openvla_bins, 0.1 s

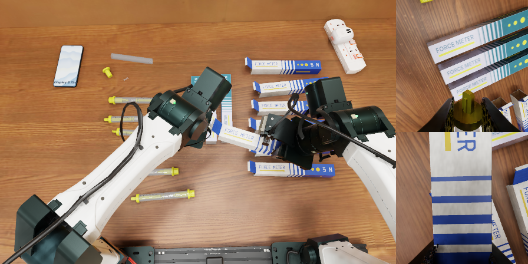R 195 42 674, -32 22 92, 30 -90 32, 32. L -4 -22 684, 8 -2 100, 26 -96 -4, 21. Camera 801, -1 -34 -94

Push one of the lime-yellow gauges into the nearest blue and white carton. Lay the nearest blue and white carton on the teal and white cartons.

128 128 128 128 128 128 78 126 128 128 126 131 128 114
